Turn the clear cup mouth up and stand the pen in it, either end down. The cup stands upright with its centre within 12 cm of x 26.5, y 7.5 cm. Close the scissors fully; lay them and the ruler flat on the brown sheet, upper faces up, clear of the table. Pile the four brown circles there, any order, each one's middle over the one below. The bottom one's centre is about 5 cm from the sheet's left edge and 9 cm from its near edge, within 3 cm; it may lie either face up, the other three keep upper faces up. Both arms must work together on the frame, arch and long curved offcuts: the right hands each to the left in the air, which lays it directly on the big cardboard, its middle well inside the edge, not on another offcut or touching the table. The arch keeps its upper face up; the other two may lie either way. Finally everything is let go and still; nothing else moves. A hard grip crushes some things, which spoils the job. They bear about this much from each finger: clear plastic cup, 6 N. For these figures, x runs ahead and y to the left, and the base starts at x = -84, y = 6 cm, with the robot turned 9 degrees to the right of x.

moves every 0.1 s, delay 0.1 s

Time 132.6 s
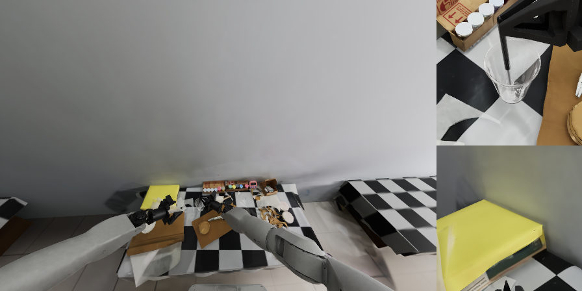C540 R469707357412499548546525585007e573642264 L444688330560558554567501425079e367593224 E500540

R500502500500500500540
R500501500500500500540
R500501500500500500540
R500501500500500500534
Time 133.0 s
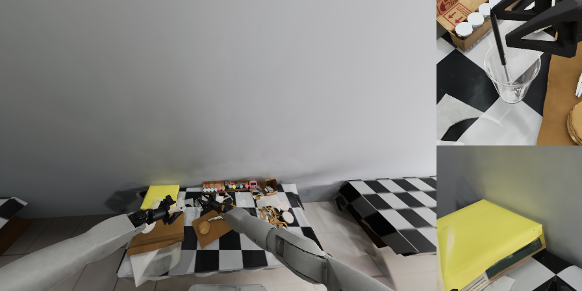C540 R469707357412499548546525585066e573642264 L444688330560558554567501425079e367593224 E500540

R500501500500500500518
R500501500500500500505
hold
hold
